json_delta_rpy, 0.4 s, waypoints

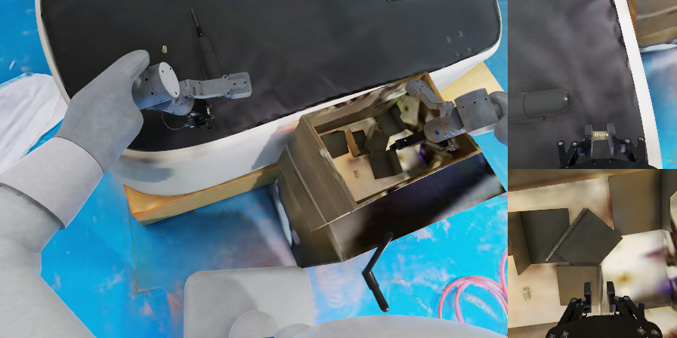R 479 -386 746, 14 3 -99, 21 -98 0, 19. L 548 155 811, 33 -43 -84, -94 -20 -27, 20. Camera 154 193 1486, 33 -19 -92, -8 -98 17

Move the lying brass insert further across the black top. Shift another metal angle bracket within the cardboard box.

{"right": {"position": {"x": -3.7, "y": 14.6, "z": 8.4}, "rotation": {"roll": 1.0, "pitch": -0.7, "yaw": 12.0}, "grip": 0.35}, "left": {"position": {"x": -6.2, "y": 42.5, "z": -9.0}, "rotation": {"roll": 5.9, "pitch": 3.0, "yaw": -13.5}, "grip": 0.00}}
